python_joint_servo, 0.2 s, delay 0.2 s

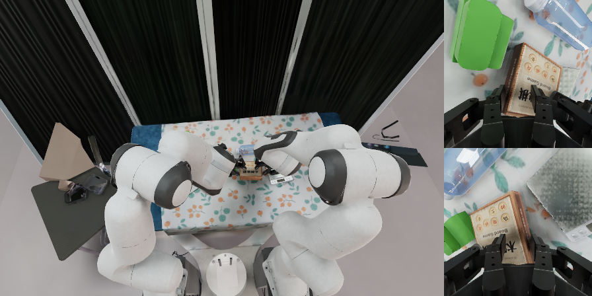R joints -66 13 63 -155 32 160 -44, 409 -212 70, 6 37 -93, -55 -76 -34, 35. L joints -19 23 -20 -133 -85 162 -21, 419 -113 64, 6 -57 -82, 34 -76 56, 35. Camera -101 -4 1174, 51 -2 -86, -9 -100 -2
right.servo_j([-1.147, 0.226, 1.108, -2.700, 0.560, 2.799, -0.775])
right.gripper.move(0.035)
left.servo_j([-0.324, 0.395, -0.354, -2.314, -1.483, 2.829, -0.363])
left.gripper.move(0.035)

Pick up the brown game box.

right.servo_j([-1.007, 0.212, 0.923, -2.556, 0.337, 2.437, -0.287])
left.servo_j([-0.341, 0.320, -0.271, -2.334, -1.102, 2.621, -1.030])
